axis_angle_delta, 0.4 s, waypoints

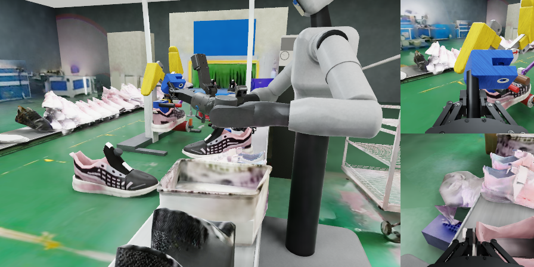R 225 174 92, -42 87 -26, 90 42 -5, 4. L 486 293 246, 80 -58 14, -59 -81 -1, 17. Camera 146 1144 328, 27 -93 -25, -96 -28 1

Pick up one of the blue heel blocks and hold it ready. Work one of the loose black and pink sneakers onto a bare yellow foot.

right position: 0.0 -0.1 0.1; rotation: 0.42 -0.77 -0.47 0.7; gripper: 0.0
left position: 0.0 -0.1 0.5; rotation: -0.77 -0.64 -0.03 1.0; gripper: 0.0
